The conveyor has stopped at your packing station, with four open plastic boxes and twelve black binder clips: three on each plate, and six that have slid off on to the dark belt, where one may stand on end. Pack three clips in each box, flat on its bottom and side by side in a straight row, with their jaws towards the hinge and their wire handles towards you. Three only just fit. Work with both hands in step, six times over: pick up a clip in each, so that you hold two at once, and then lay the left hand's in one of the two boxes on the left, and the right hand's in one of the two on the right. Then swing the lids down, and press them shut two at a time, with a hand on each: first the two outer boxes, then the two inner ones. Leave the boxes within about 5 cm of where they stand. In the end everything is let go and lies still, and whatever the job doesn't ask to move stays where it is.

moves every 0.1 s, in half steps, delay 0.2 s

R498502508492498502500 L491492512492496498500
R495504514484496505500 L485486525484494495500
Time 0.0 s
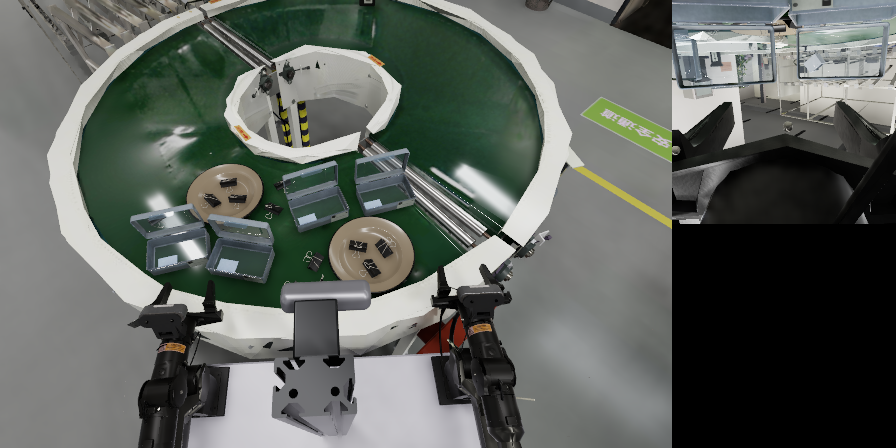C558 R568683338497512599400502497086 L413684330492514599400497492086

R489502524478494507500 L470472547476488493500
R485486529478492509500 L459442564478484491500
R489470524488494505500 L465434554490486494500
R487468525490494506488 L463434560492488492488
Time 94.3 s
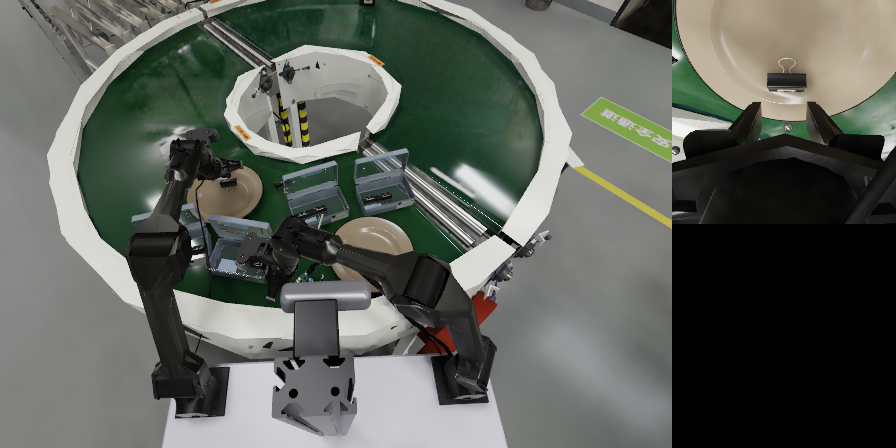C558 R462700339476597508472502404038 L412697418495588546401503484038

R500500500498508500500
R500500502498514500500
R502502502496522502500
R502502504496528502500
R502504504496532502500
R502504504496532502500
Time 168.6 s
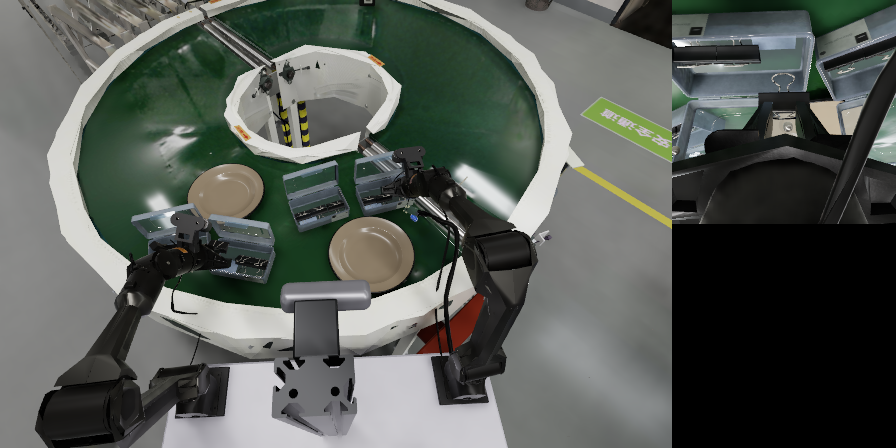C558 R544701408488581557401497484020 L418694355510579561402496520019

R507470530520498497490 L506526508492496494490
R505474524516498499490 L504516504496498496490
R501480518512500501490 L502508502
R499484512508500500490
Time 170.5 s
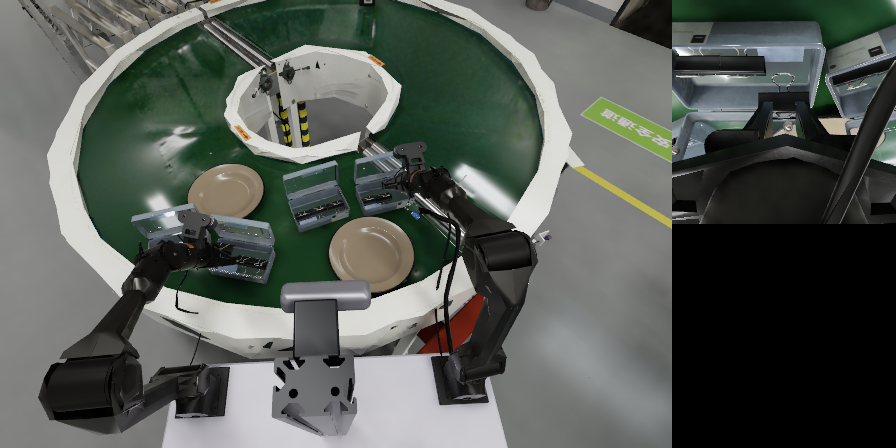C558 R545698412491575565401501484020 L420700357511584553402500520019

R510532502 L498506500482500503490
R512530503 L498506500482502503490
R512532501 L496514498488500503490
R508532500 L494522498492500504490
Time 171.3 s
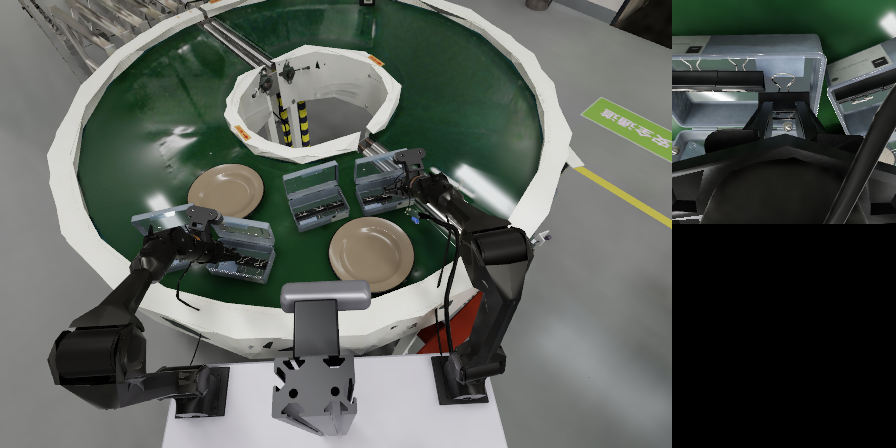C558 R546704413490575565401502484020 L420705358510591540402501521019

R506524498 L494516498
R506522498 L494514496
R506520498 L494514496
R506520498 L496512496
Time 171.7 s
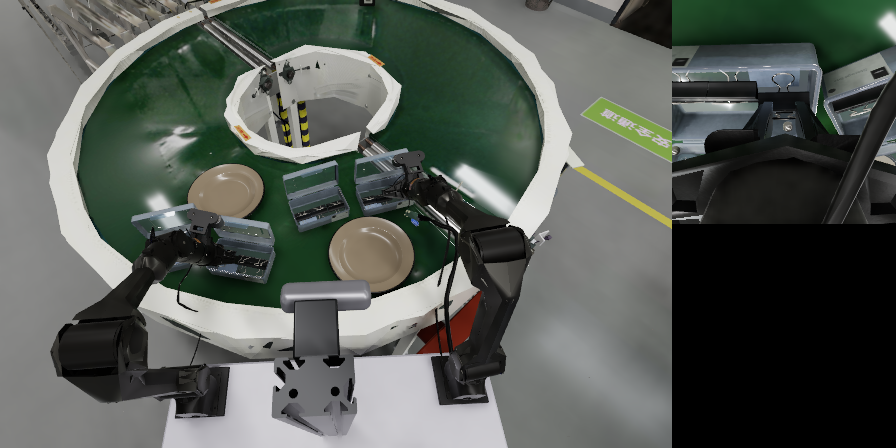C558 R546706413490575565401501483019 L419708358509591540402500522019

R506520498 L496512496
R506522498 L496512496
R506522498 L494512496
R506522498 L496510496
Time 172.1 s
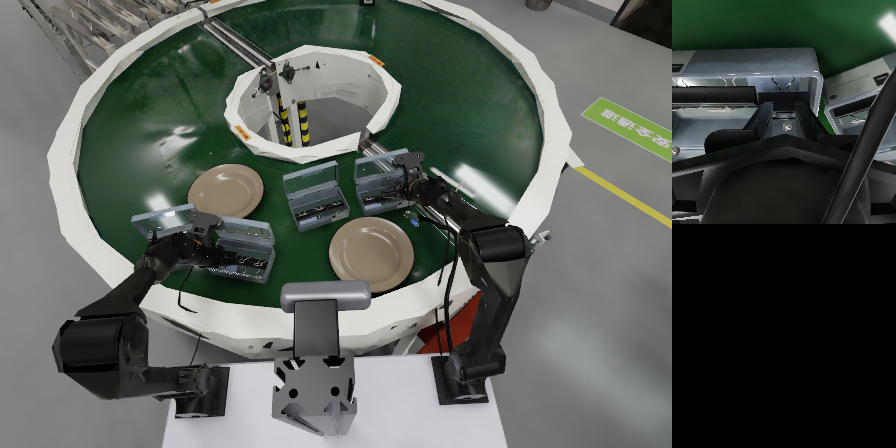C558 R546707413490575565401501483019 L418711358509591540402500522019

R506518498 L496506496
R506516498 L496502496
R506516496 L496500494
R506514498 L496500494
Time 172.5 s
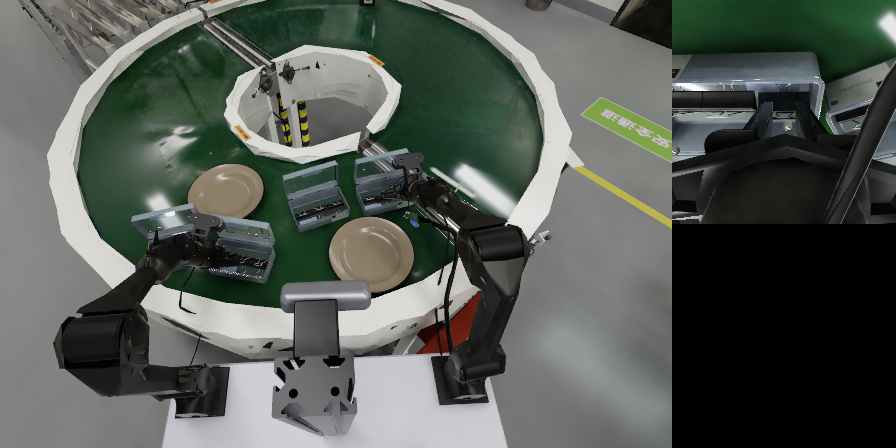C558 R546708413490575565401501483019 L418712358509591540402500522019

R506512498 L496500494
R504508498 L496498496
R502504498 L496498496
L498500496
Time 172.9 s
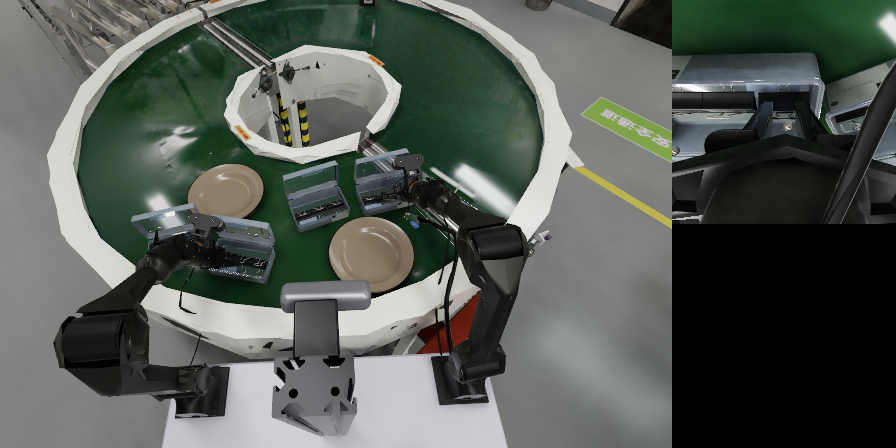C558 R546710413490576564401501484019 L418712358509591540402500521019

L500500496
hold
hold
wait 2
R500500500500500500514 L500500498500500500514
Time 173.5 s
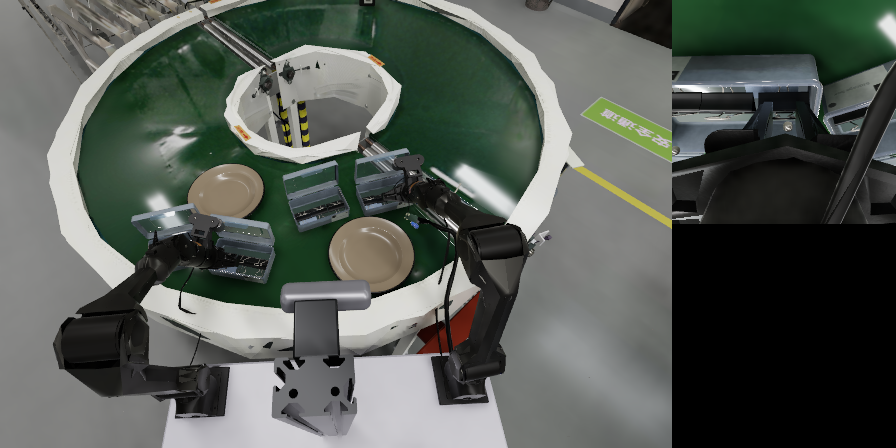C558 R547710413491576564401502484019 L418712358509591540402500521019

R500500500500500500509 L500500500500500500510
R500500500502500500506 L500500500500500500507
hold
hold
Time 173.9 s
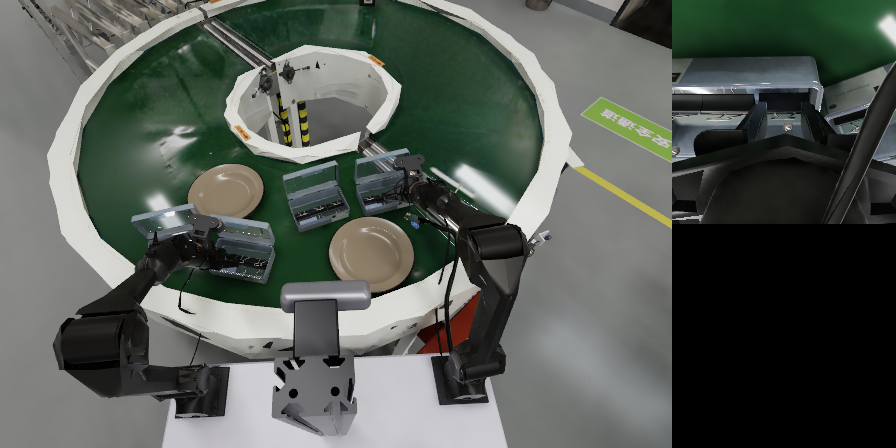C558 R547710413491576564401502484028 L418712357509591540402501521029

hold
R498488498 L500490500
R498480496 L498480498
R498468492 L498468496
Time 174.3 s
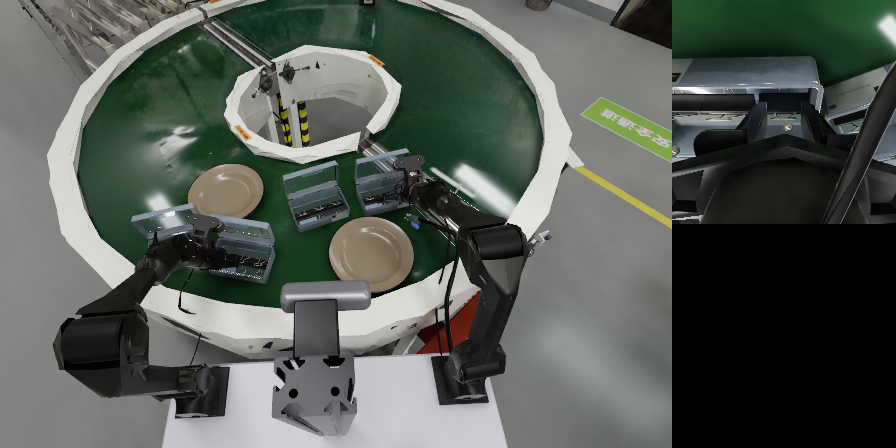C558 R547710413491576564401502484028 L418712357509591540402501521029

R501456488 L498458498
R499444484 L490442498
R499434482 L482432493
R495418480508496502500 L462416490500492498500
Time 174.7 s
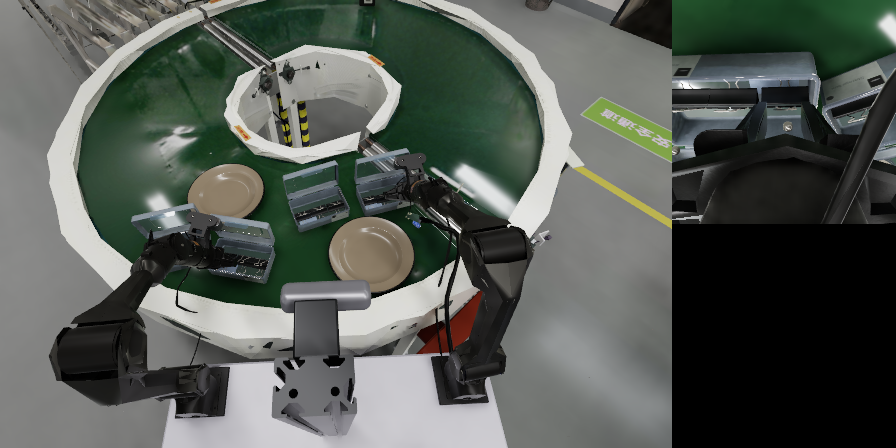C558 R547706412491576564401502484028 L418708356509591540402500522029

R493406480514494505500 L446406490500488498500
R489392481522490507491 L434396499500486498490
R489388481526488507491 L429390511502484500490
R486386497520488507487 L430392533504482500487
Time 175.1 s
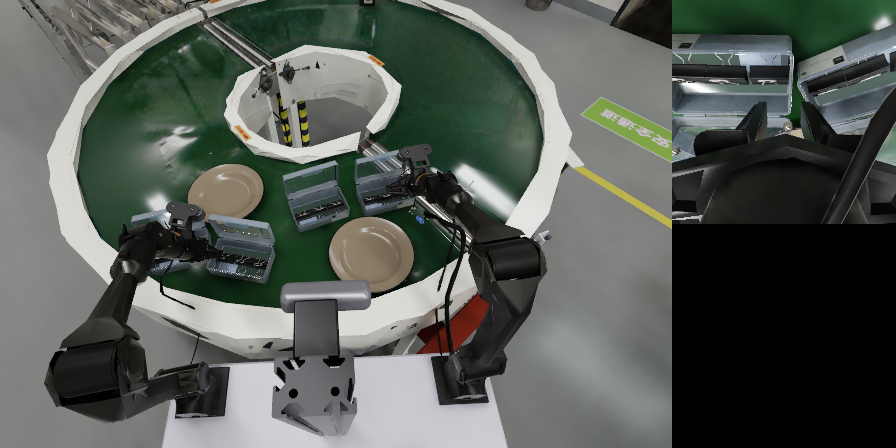C558 R547693409489572569402502482026 L411694355508591540401501517026

R483386515516490507491 L434396553504482500492
R478408537510492506491 L441426565502480500492
R476430549506494504495 L449450570502480498495
R473450557502494502500 L453466570502480498500
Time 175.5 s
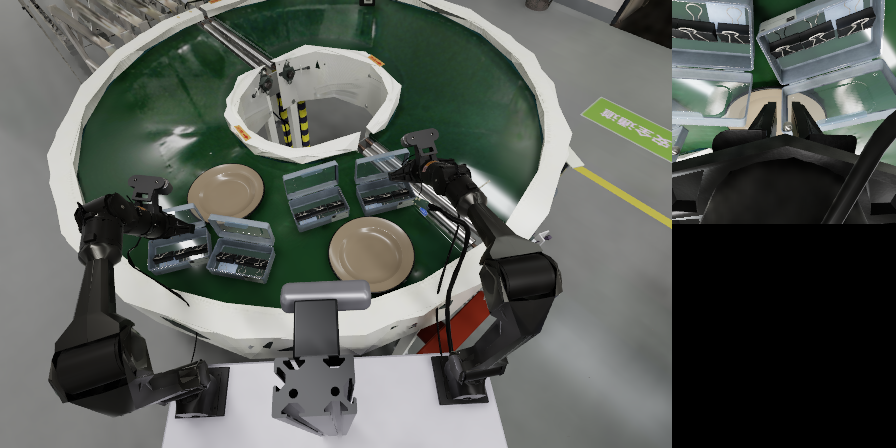C558 R545675410482564575403501476011 L399675361503590544400499508010

R480478541 L470478551502486498500
R478488545496498502495 L468484553504486498496
R474490553496498502495 L461486560506484500500
R469486565 L453484574508480500500
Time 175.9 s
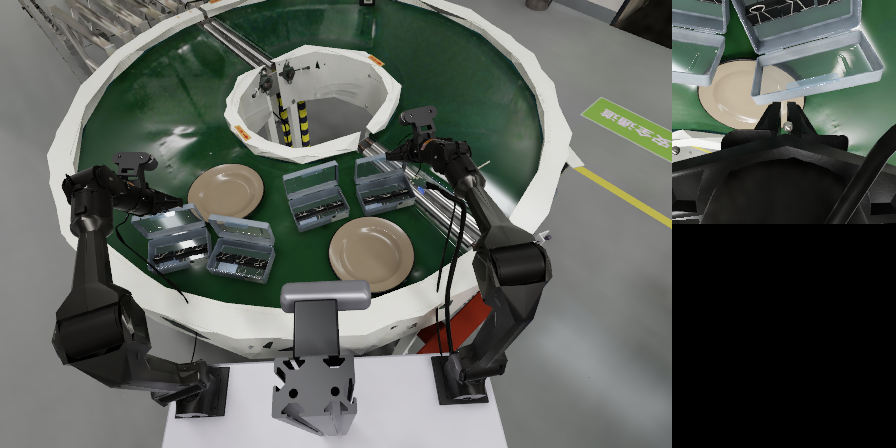C558 R542668418480562576403500475003 L392670371499590544400499500002

R474488545 L463486554506484500500
R474494545498498500500 L462496552506482500500
R474498551496496500500 L455504556504480500500
R469498563496496500500 L447508568504476500500
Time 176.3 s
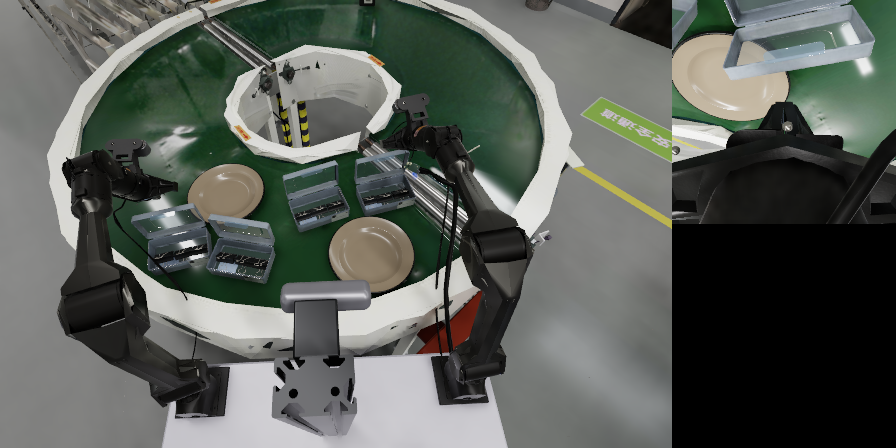C558 R540668428480564574403500474000 L386671381495589545400499492000

R476496539 L462502548504482500500
R479510527494498502500 L466516533502484500500
R481516521494498500500 L469526523502486502500
R481518521494498500500 L467530523502486502500
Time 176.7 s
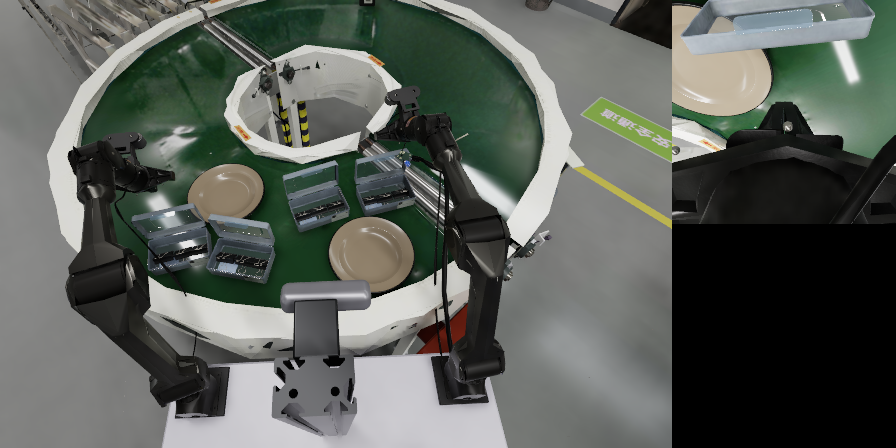C558 R537672437480567571404500473000 L380675389492590542402499483000

R481514515 L469524523504488502500
R486508503496498502500 L475518513504490502500
R488498495 L482510505506492502500
R490492492500500502500 L486504499506492504500
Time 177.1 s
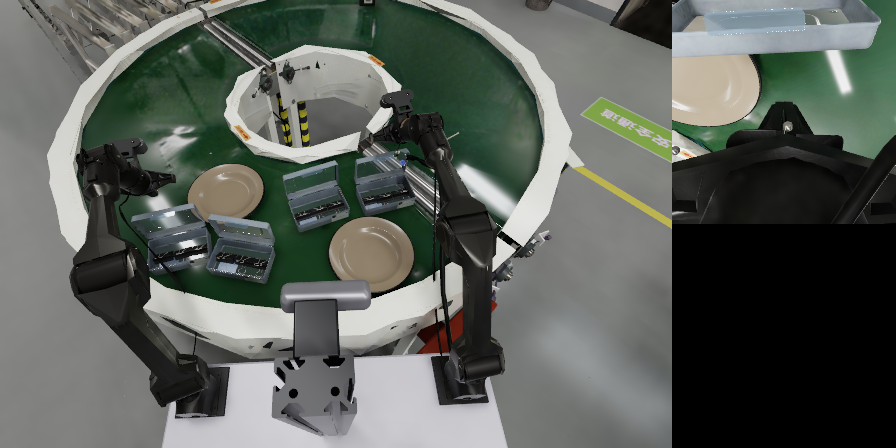C558 R535680441481572567404500473000 L375685392490592538403499477000

R490488492 L488500499508492504500
R490486494502498502500 L490494500508494504500
R490484494 L492490500508494504500
R490482494 L490486500508494504500
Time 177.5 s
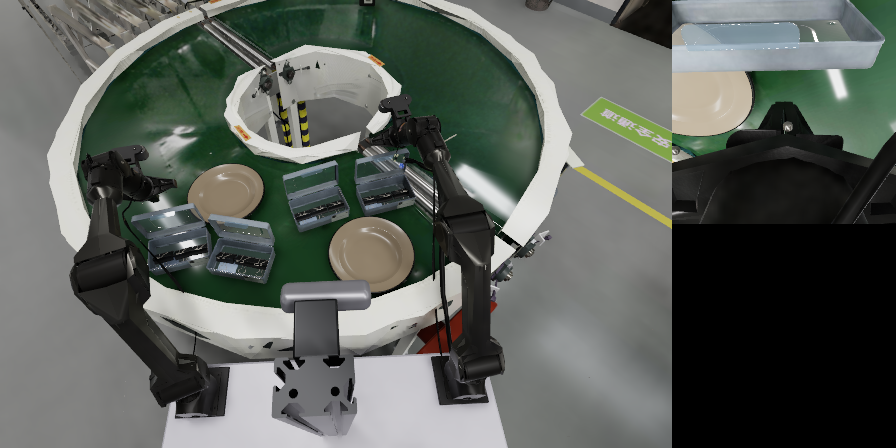C558 R535683440482573565404499473000 L374689391490593536403499475000

R492484494504498502500 L490486500508494504500
R492476496 L492480502508496504500
R492466496506498502500 L492476502510496504500
R490464496506498502500 L494472504510498504500
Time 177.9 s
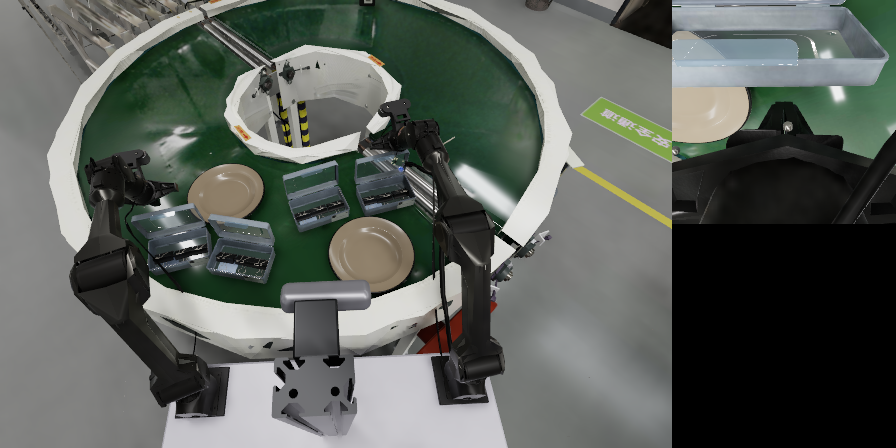C558 R535687439482575564404499474000 L374692390489593535404499473000

R490464496506498502500 L494470504510498504500
R490462496506498502500 L494468506510498504500
R490464496506498502500 L494468506510498504500
R492466496506498502500 L496472504508498504500
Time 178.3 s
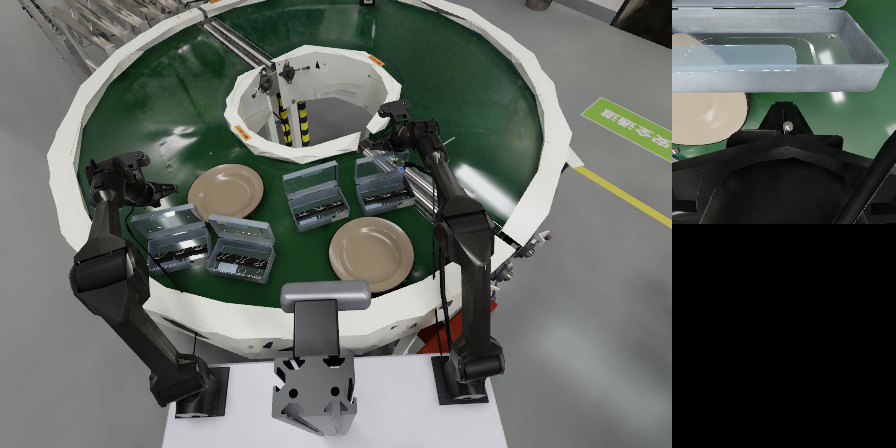C558 R535687439482575564404499474000 L374693390489593536404499473000

R494476498 L496482502
R496486500 L498492502
R498496500
hold
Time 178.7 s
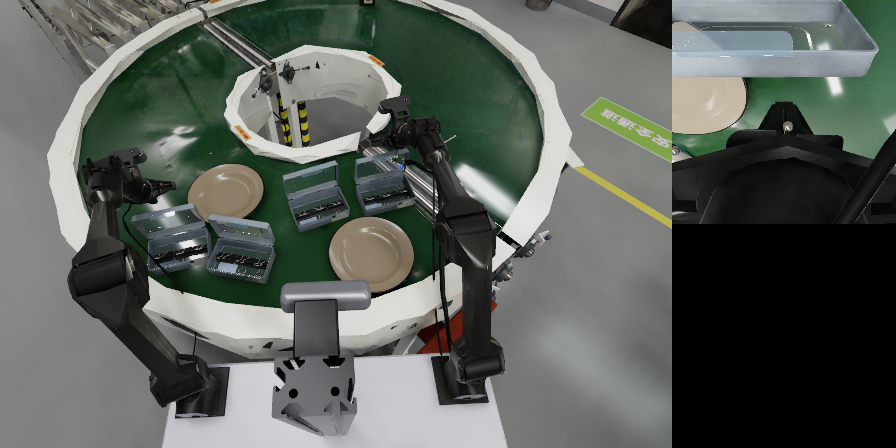C558 R535682439481573566404499473000 L373689390487591539404498472000

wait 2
R504514490 L505498484
R509524480 L507498468498500498500
R514522463494500498500 L512498451496500498500
R516514451490500496500 L515498443494500498500
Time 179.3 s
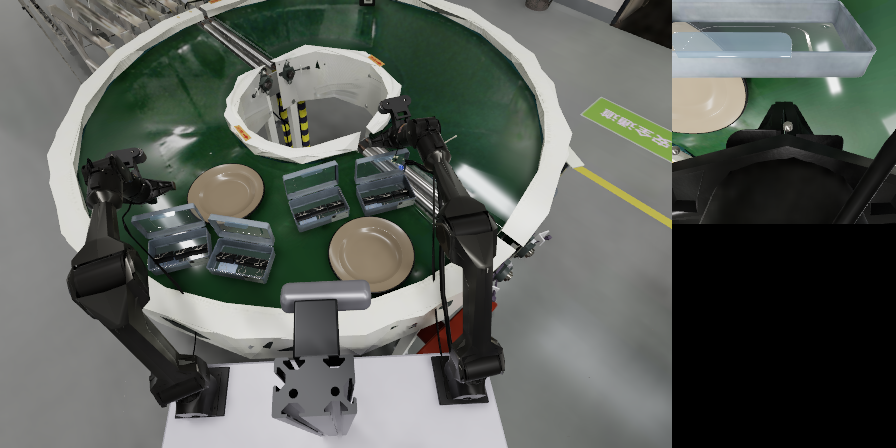C558 R534683438481573565404499473000 L373689389487591539404498472000

R521506439484500493500 L519500437490502496500
R523508431478500493500 L521502435486502495500
R525522429472500491500 L521510429482502493500
R527534431470502491500 L523518425478502491500
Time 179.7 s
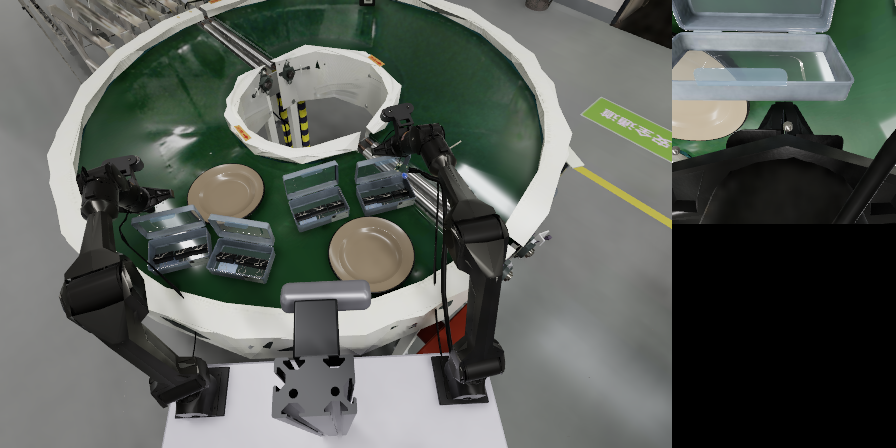C558 R536683429481577561404499472000 L375687380487592537404498471000

R527546435468502489500 L523530425474504491500
R529552439466502488500 L523538427474504491500
R527562443466502488500 L521550431474504491500
R527568443466502488500 L519558435472502491500
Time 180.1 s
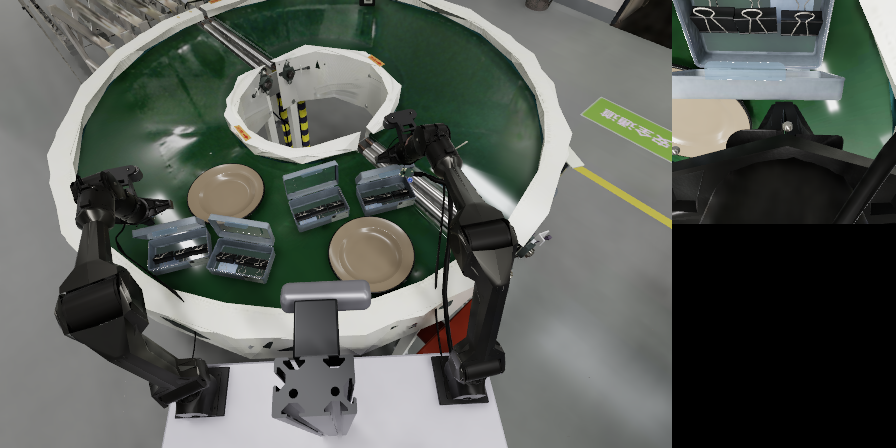C558 R538684419484584551404499471000 L378687370489595530404499470000

R526576449466502488500 L517566443472502491500
R524580453464504488500 L516570447472502491500
R520566467472504491500 L514556459478502491500
R519572471472504491500 L509554468480502493500
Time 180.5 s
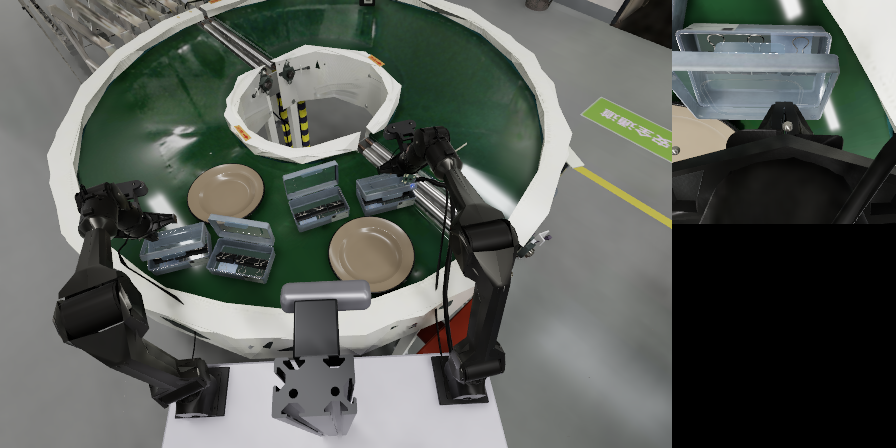C558 R540690412487591540404499471000 L380693362492597521404499471000

R517572475474502491500 L507552474482502493500
R515566477476502491500 L507548478484504493500
R515564479480502493500 L507550480484504493500
R513560481484502493500 L507550482486504493500
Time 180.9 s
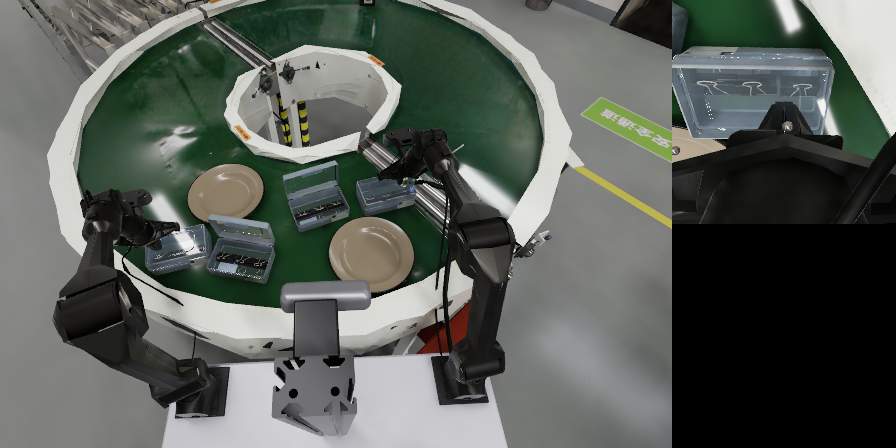C558 R541695409489594533404499472000 L381698358494598516404499471000

R513554483484502493500 L509546482486502493500
R513552483486502493500 L509544480488502493500
R513552483486502495500 L511542480488502493500
R513552483488502495500 L511542480488502493500
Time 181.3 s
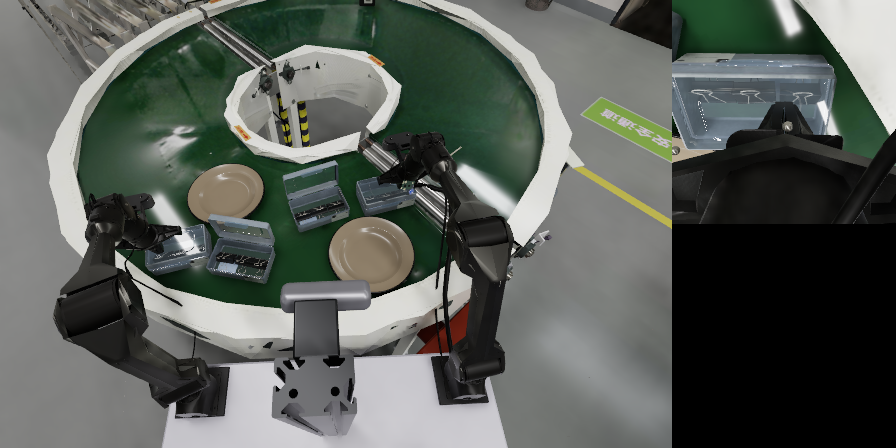C558 R542699408490595530404499472000 L381701358494599516404499471000

R513552483488502495500 L511538482488502493500
R513552483488502495500 L511534482488502493500
R513548483488502495500 L511532482486502493500
R513542483488502495500 L511530482486502493500
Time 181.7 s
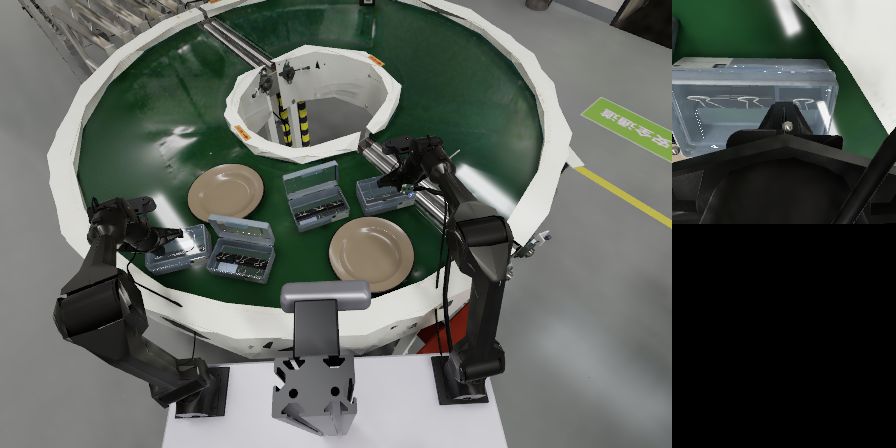C558 R542702408490595530404499472000 L381703358494599516404498471000

R513538483488502495500 L511530482486502493500
R511536482488502495500 L509530482486502493500
R511538482488502495500 L509530482486502493500
R513538483488502495500 L509528482488502493500
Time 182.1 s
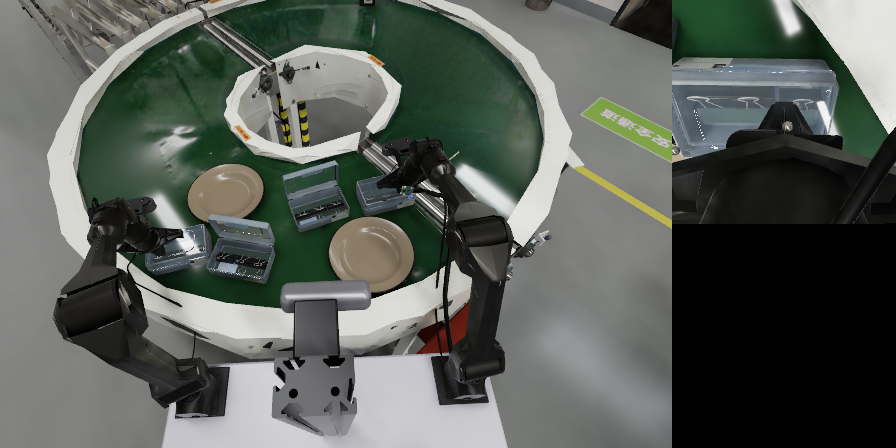C558 R542703408490595530404499472000 L381704358494599516404498471000

R513536483486502495500 L509526482488502493500
R511536482486500495500 L509526484488502495500
R511534482488500495500 L509526484488502495500
R511532482488500495500 L509526484488502493500
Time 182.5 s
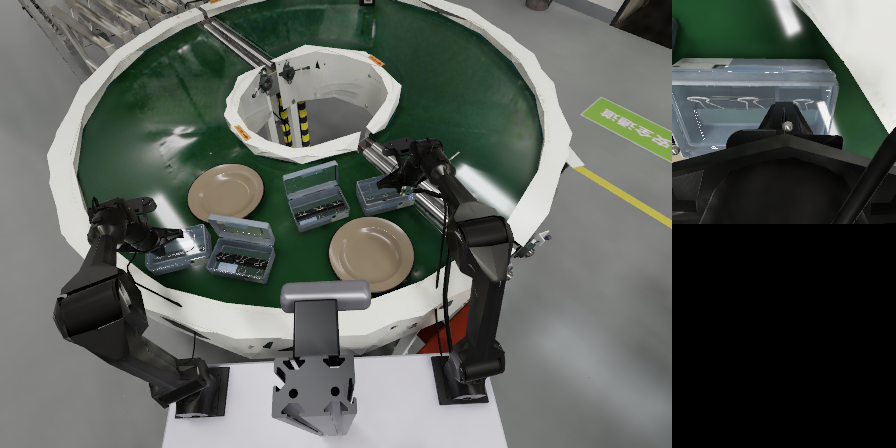C558 R542703408490595530404499472000 L381704358494599516404498471000

R511530484488500495500 L509526484488500495500
R511530484488500495500 L509526484490500496500
R509528484490500496500 L509526484490500496500
R509526486490500496500 L507526482490500496500
R509528486490500496500 L507526482490500496500
R509528484490500496500 L507526484490500496500
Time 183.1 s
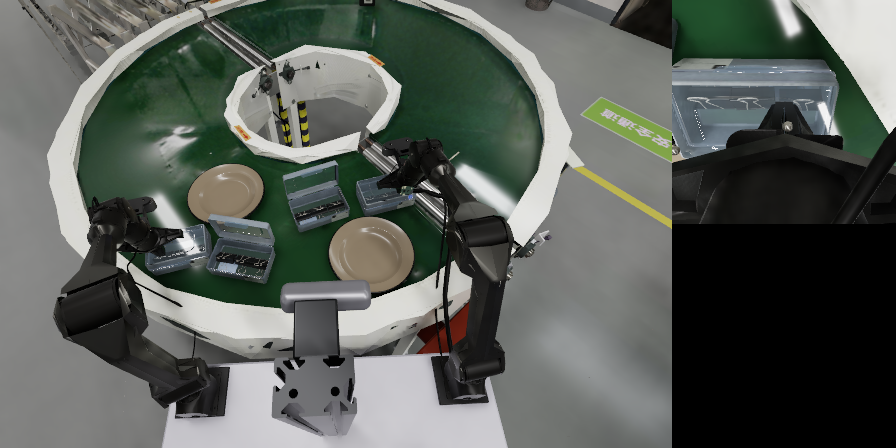C558 R542703408490595530404499472000 L381704358494599515404498472000

R509528486490500498500 L509526484490500496500
R509528486490500498500 L509526484490500496500
R509528484490500498500 L507526484490500496500
R509528484490500498500 L507526484490500496500
R509528484490500498500 L507526482490500496500
R509504488490500498500 L507508486490500496500
R508482492490500498500 L504490490490500496500
R506456494496500498500 L505466488490500496500
R506432494504500500500 L504440490494500498500
R492416506518498507500 L508422500508502502500
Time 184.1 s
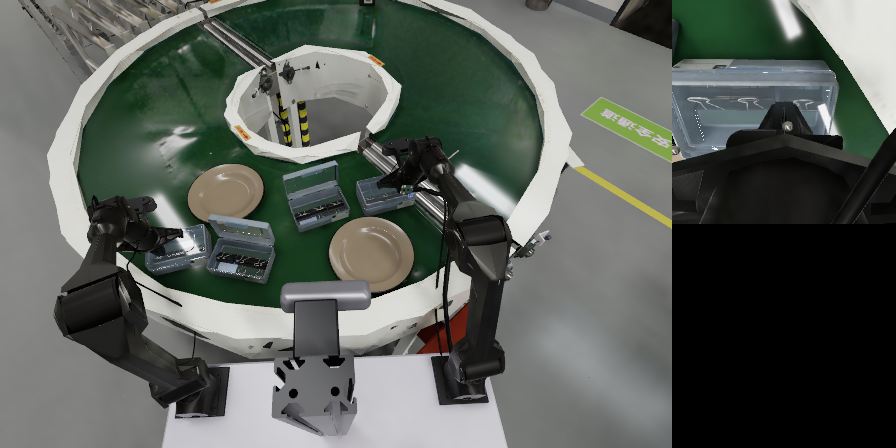C558 R543703406492596525404499472000 L381703357496599512404499472000

R477398519529494515500 L512414509518502507500
R457378526539490524500 L533410530524508507500
R441368529545488528500 L556410547528514505500
R414364538549486532500 L577410564528520503500
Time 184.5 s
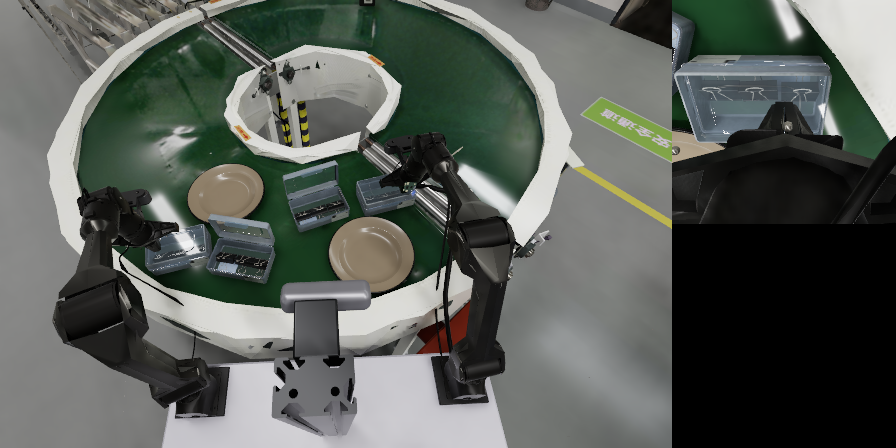C558 R543698405491596527404499472000 L382694357494599515404499473000

R392362545550484534500 L587410572530522501500
R410388538541488526500 L564432553522514501500
R412398538537490522500 L554440545520512501500
R414402542537492522500 L550440542520510501500
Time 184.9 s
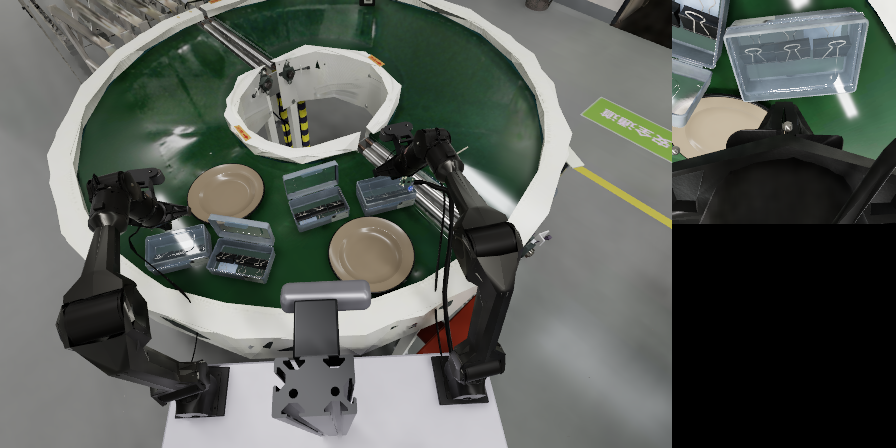C558 R533687409477589540406492466000 L393683367494596528401499484000

R406398548539492524500 L558434551522514501500
R420410540533494522500 L544446540518510501500
R416414542531496521500 L546456540516510499500
R412414546531496523500 L554462547514512499500
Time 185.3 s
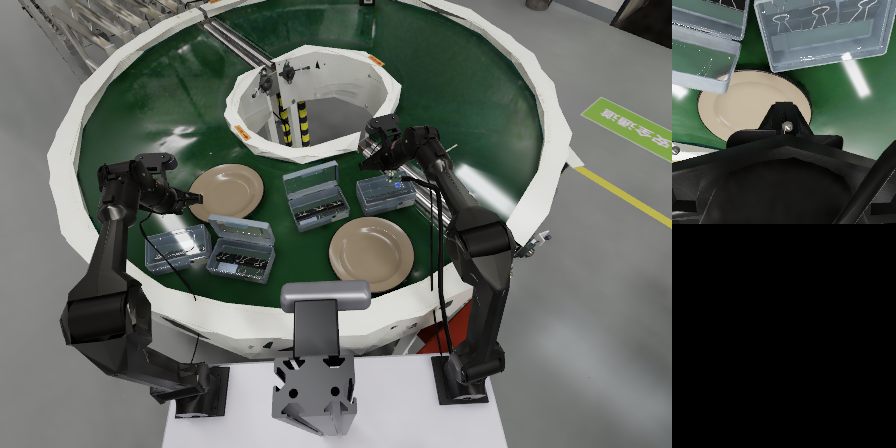C558 R523681413471583547409490460000 L401676373496593536400499491000

R401410554533496526500 L566460555516516499500
R422414542529496521500 L552464544514512499500
R418414540529496523500 L550482540510512498500
R412414544531496523500 L556496543508512498500
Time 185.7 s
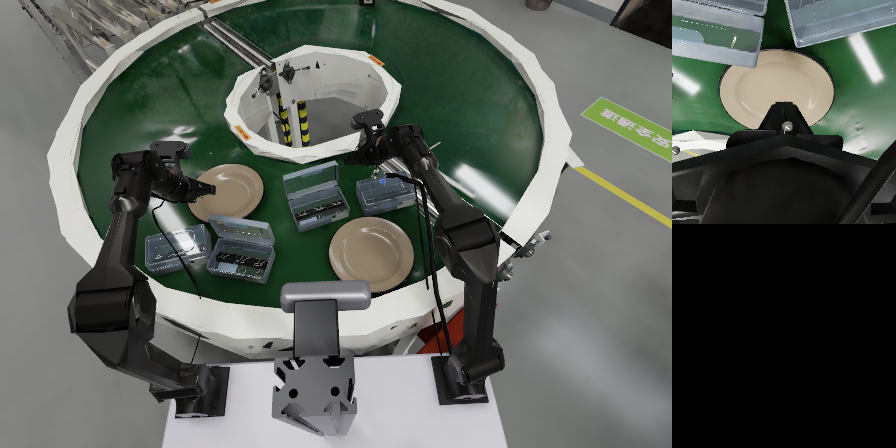C558 R512681418466579550410489457000 L409673380499592540400499499000

R402412552533496526500 L568506549506516498500
R420410538531498523500 L552498540508512498500
R422420533531498523500 L546506534510510498500
R425424531533498524500 L543512528512510499500
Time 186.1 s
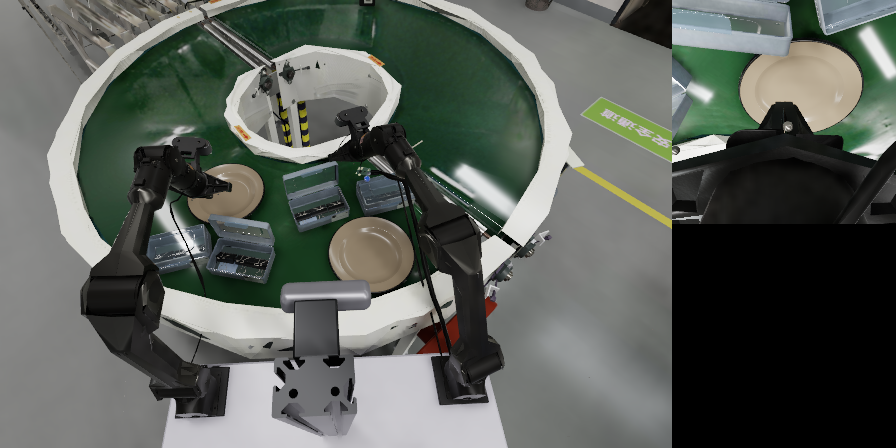C558 R501682423462576553412487455000 L418677385502593538400500507000

R426424535535498524500 L545518524512510499500
R431422531533498522500 L539516520510510498500
R439420521531498521500 L529510513510508498500
R449416516529498519500 L524504507510506498500
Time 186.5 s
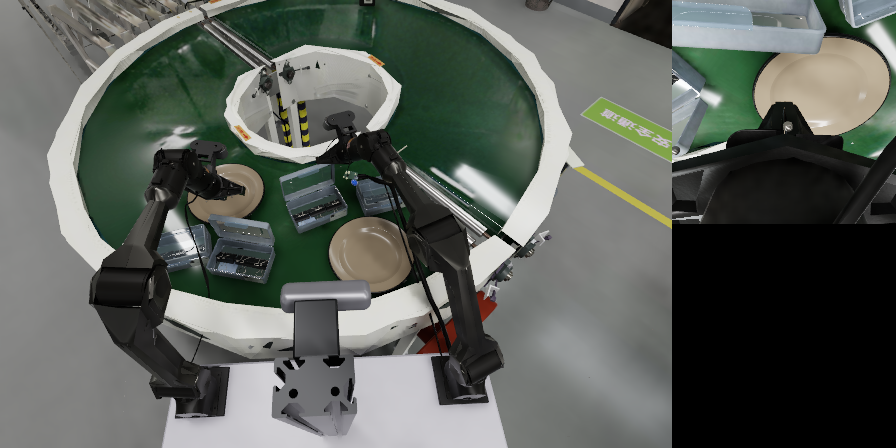C558 R493687426459573555413485454000 L424683388504593537401500513000

R457414512529498519500 L520498503510506498500
R461414510527500519500 L518492503512504499500
R465414510527500519500 L516486505512504499500
R465410512527500519500 L516482507512504497500
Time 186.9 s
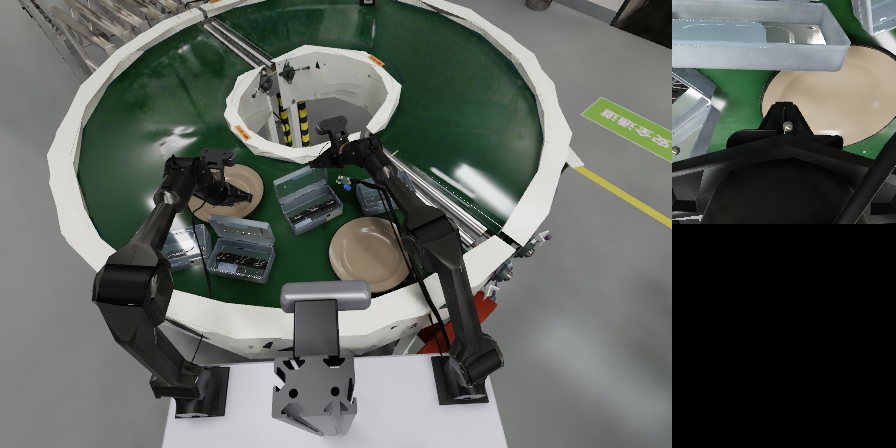C558 R488690427457571556413485453000 L426689387505593536401499516000

R465406512527500519500 L516478507514504497500
R463404512527498519500 L516480505514504497500
R467404513525498519500 L514476507514504499500
R471402513525500517500 L512470509512502499500
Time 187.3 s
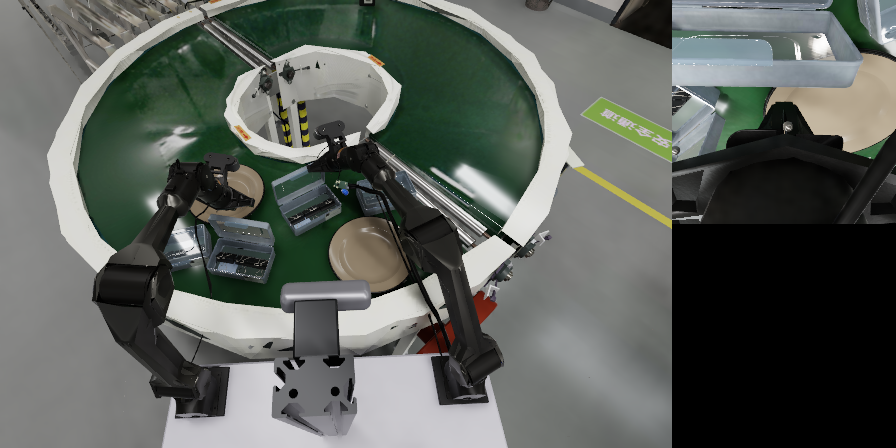C558 R486693427457570557413485452000 L427692386506593535401500517000

R473400511525500517500 L510466510512502497500
R473398511525500517500 L510464510512502497500
R475396513525500517500 L508464510512502499500
R475394513525500517500 L508464510512502499500
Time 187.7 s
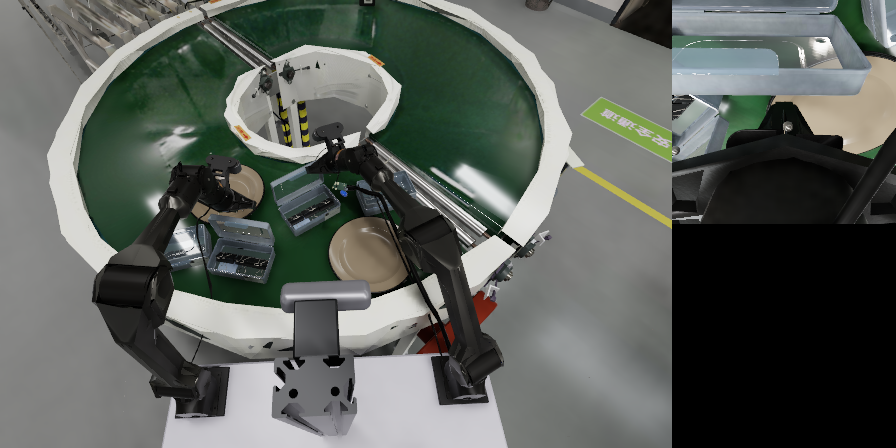C558 R485694427457570557413485452000 L428693385506593535402500518000

R479402511523500517500 L508470510512500499500
R486420509517500513500 L506478508510500498500
R492452506510500508500 L504488506
R498484504 L502496502
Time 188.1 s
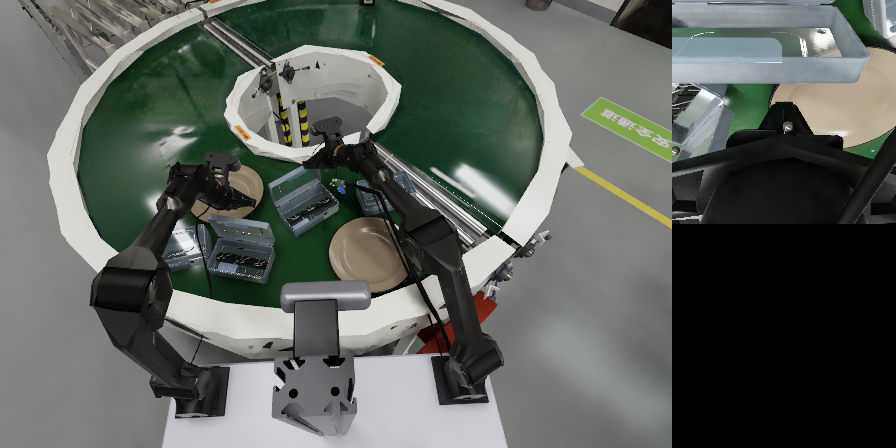C558 R483686428453563562414485451000 L429690386507592539402499518000

L500500500
R502506502
R502506502
R502506500
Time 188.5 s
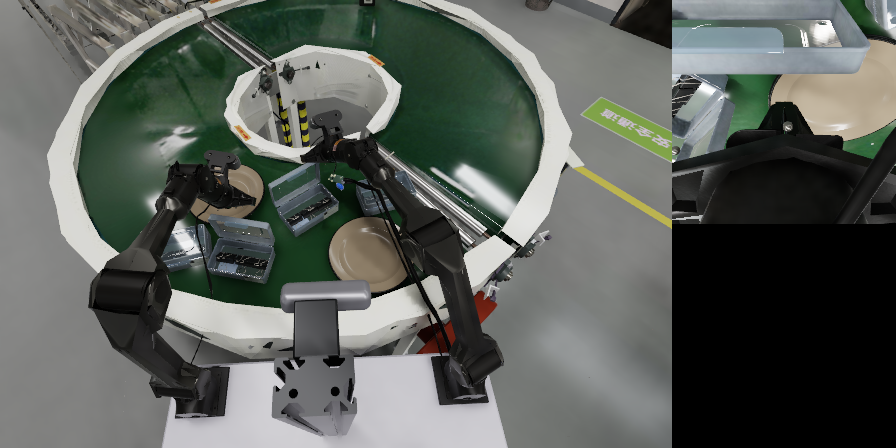C558 R482681428451559564415484450000 L429689387507591541402499518000

R500506500
R500506500
R500506500
R500504500
R500504500
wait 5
R496494504504496498500
R492486508506494496500
R486486507508492496500
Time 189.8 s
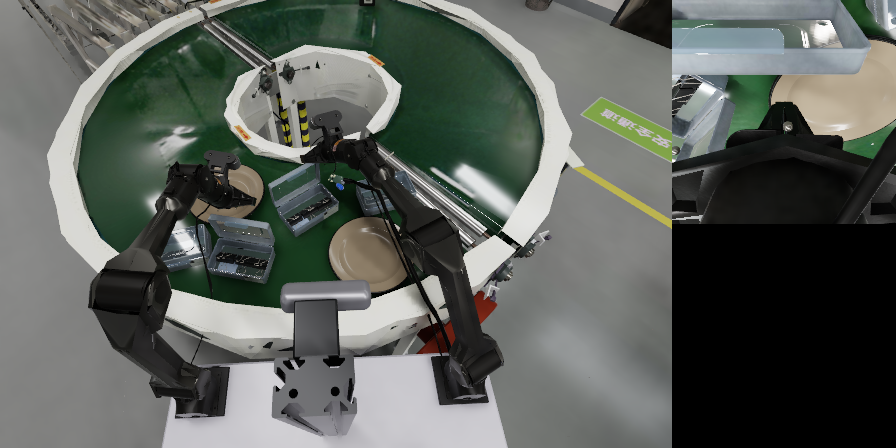C558 R482681428451560564415484450000 L429689387507591541402499518000

R482488505508492496500
R476496501508490494500
R470502497508490494500
R466506492508490494500
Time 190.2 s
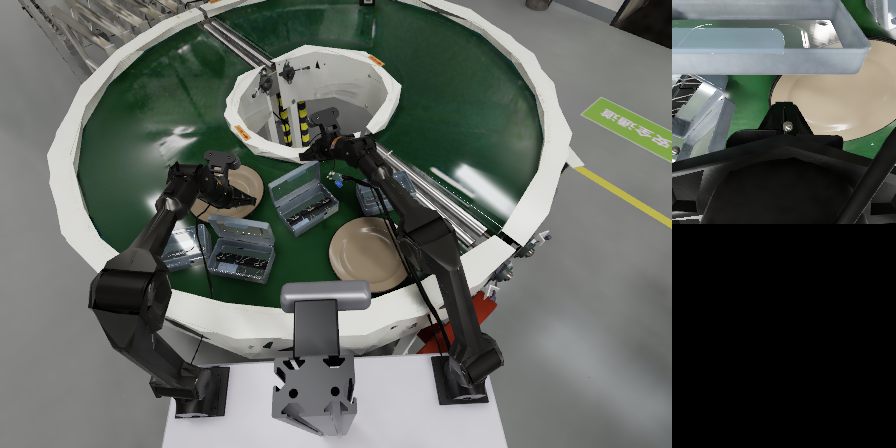C558 R480679431450557565416488446000 L429689387507591541402499518000

R466506492508490496500
R468504495512490497500
R468504497512490497500
R478510495508494498500 L498500490
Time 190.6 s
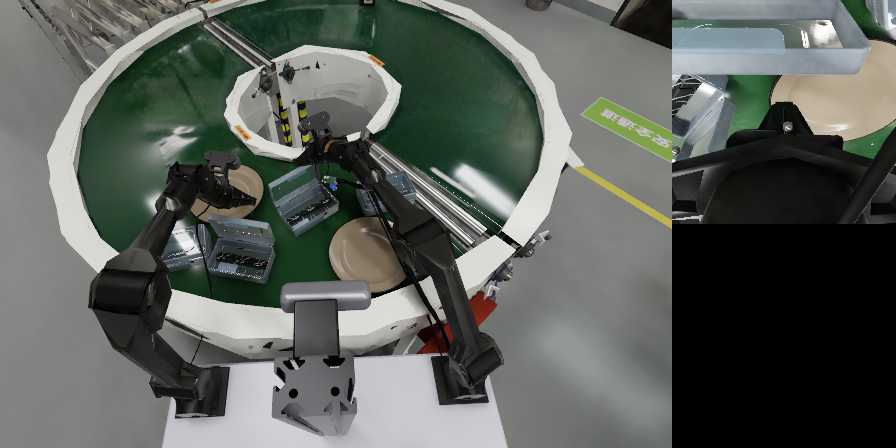C558 R475682429448557564420493441000 L429689387507591541402499518000

R484522489 L495500480498500500500
R505516474496500496500 L493498468496500500500
R522502459492500494500 L494498460
R531496443486500489500 L490500452494502502500
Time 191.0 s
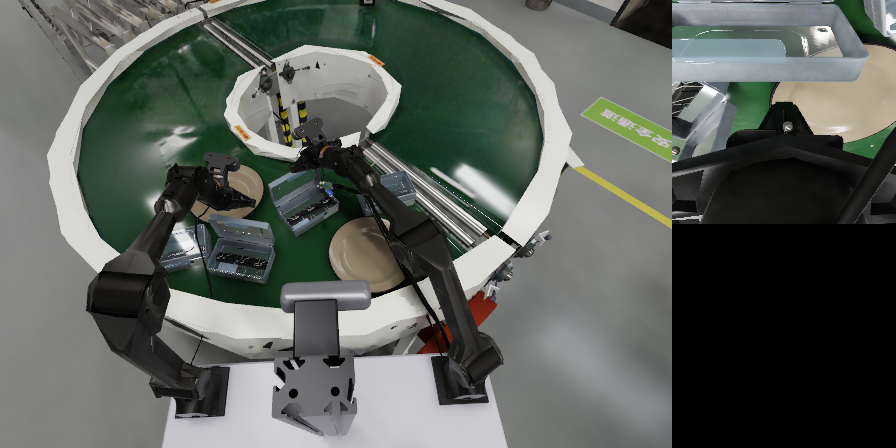C558 R471685428447555564422497438000 L429689385507591540402500518000

R535498438483500485500 L488502445492502502500
R535500438481500483500 L489502441488502503500
R537506438479500483500 L489504437484502503500
R535514442479500481500 L487510437480504505500
